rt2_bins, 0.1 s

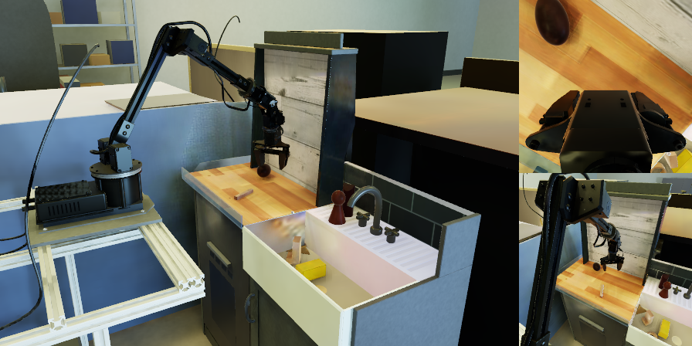R 396 88 78, 12 9 -99, 60 -80 0, 55. Camera -112 -847 421, 43 84 -33, 89 -45 -1

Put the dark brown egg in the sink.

0 131 139 130 129 128 134 5
